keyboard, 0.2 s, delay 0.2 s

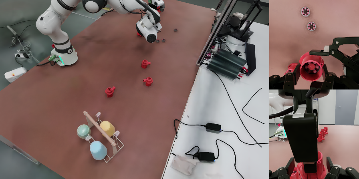R 178 681 1248, 7 20 98, 100 3 -8, 71. L 180 669 1251, 0 100 0, -9 0 -100, 45. Camera 859, 5 80 60, 100 -6 0

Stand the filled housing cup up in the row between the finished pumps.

R> a1 r1 s10 L> x40
